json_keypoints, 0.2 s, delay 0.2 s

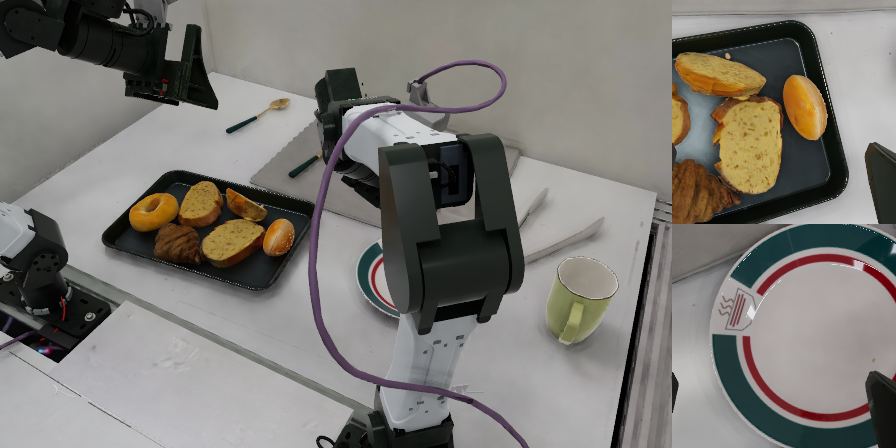R 319 -144 170, 72 -24 -65, -36 -93 -6, 87. L 252 170 299, 80 -24 -54, -13 -96 24, 86. Camera -313 -374 709, 66 35 -66, 47 -88 0
{"right": {"points": [232.1, -115.5, 247.5, 338.2, -94.8, 172.8, 299.4, -194.1, 166.6]}, "left": {"points": [155.9, 199.4, 364.2, 245.2, 118.9, 311.5, 259.2, 221.2, 286.1]}}

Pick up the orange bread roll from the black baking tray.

{"right": {"points": [198.1, -117.8, 233.5, 296.4, -101.9, 151.3, 280.5, -194.1, 169.8]}}
